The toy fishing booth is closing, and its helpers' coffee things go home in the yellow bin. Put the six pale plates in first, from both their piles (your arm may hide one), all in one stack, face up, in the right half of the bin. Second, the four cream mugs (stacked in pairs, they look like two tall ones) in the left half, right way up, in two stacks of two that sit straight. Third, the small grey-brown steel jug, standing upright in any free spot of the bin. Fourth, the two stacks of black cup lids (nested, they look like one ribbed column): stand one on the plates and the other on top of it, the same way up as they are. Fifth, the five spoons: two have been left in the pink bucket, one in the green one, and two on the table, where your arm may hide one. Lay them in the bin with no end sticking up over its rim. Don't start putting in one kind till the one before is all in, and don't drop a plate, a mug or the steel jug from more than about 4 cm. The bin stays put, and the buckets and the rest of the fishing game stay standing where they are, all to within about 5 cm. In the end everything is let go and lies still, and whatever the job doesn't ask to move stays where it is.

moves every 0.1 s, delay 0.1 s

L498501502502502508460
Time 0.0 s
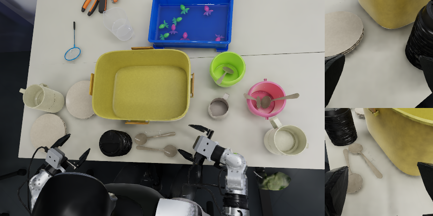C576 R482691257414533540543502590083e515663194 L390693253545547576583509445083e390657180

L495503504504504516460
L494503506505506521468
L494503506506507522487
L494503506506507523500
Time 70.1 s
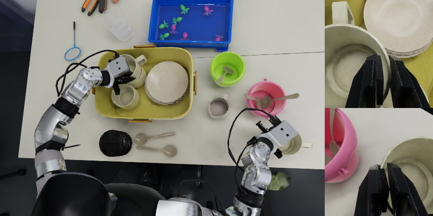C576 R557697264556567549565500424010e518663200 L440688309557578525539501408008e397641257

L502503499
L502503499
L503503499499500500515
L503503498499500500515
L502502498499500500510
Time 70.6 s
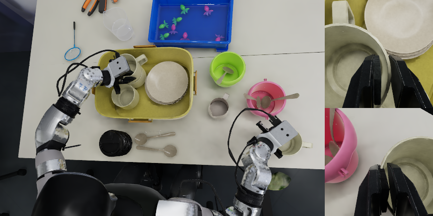C576 R557697264556567548565500424010e518663200 L440688309557578525539501408016e397641257

hold
hold
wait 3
L501494500
L500489500
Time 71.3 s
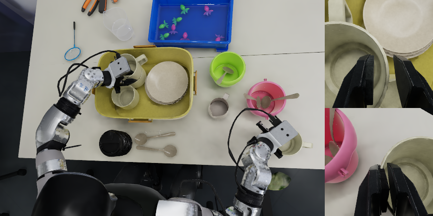C576 R557697264556567548565500424010e518663200 L441689309557578525539500408022e397641257

L500486501
L500485501
L501486501
L500490500
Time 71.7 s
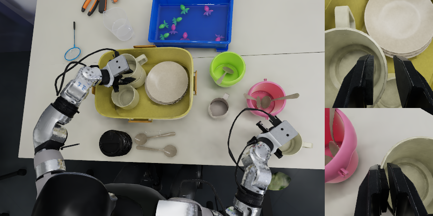C576 R557697264556567548565500424010e518663200 L440685309556579525539501408022e396639258

L501492500
L500490501
L500489502
L500488501
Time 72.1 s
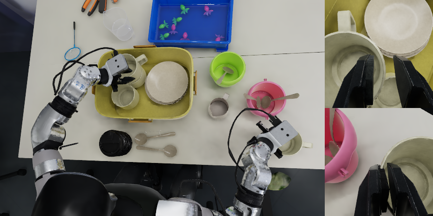C576 R557697264556567548565500424010e518663200 L440683309556579525539501408022e396638258

L501491501
L501494501
L501496501
L500497501
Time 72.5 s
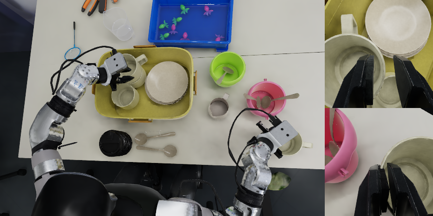C576 R557697264556567548565500424010e518663200 L440681309556579525539501408022e396637258

L500497501
L500497501
L500498501
hold
